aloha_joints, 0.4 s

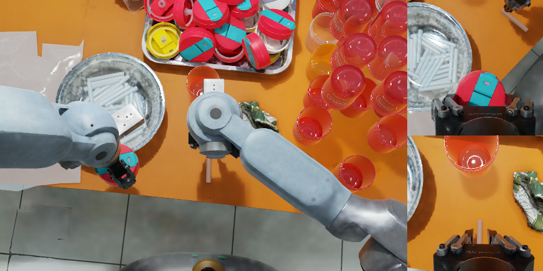R joints -23 75 -33 84 123 -38 87, 411 4 51, 4 3 -100, 5 -100 -2, 25. L joints -50 -60 124 -110 -114 30 -15, 347 191 123, 0 -1 -100, -77 -64 0, 81. Camera 171 4 1228, 22 1 -98, 5 -100 0
[-0.878, -1.053, 2.167, -1.922, -1.987, 0.521, -0.266, 0.79, -0.393, 1.314, -0.568, 1.460, 2.148, -0.663, 1.512, 0.24]

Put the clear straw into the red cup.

[-0.899, -1.083, 2.195, -1.921, -1.997, 0.500, -0.252, 0.66, -0.347, 1.348, -0.603, 1.363, 2.197, -0.659, 1.510, 0.24]
